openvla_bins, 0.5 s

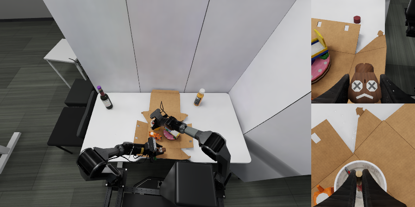R -4 126 989, -43 6 90, 71 -59 38, 6. L 33 292 868, 85 21 49, 12 82 -56, 35. Camera 1022, -1 -55 -84

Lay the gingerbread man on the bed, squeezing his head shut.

129 135 137 128 128 128 0 128 128 128 128 128 128 0
